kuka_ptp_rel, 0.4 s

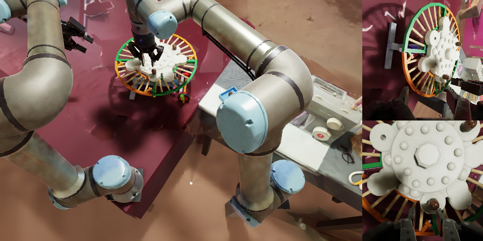R joints 128 -69 71 -93 -88 225, 430 206 289, 0 3 -100, -12 -99 -3, 35. L joints 112 -81 83 -72 -131 206, 460 439 351, 0 -71 -71, 7 -71 70, 60. Camera -198 44 975, 47 3 -88, 3 -100 -1

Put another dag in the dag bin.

R: PTP_REL {A1 -0.44, A2 -0.34, A3 0.18, A4 0.23, A5 -0.04, A6 -2.44}
R: GRIP(34.6)
L: GRIP(60.8)
